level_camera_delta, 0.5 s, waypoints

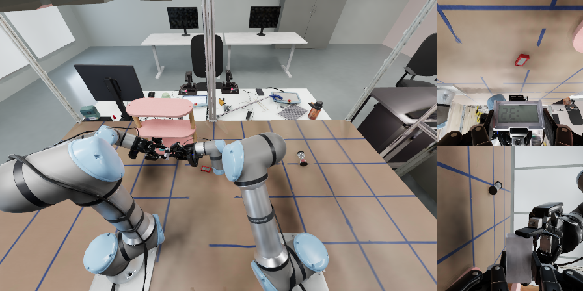R -285 705 595, -98 21 -1, -21 -98 -1, 33. L -297 701 594, 84 54 3, -2 -1 100, 63. Camera 917, 0 73 68, 100 0 0

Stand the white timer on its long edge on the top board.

R505496500500500500547 L501501500500501500460
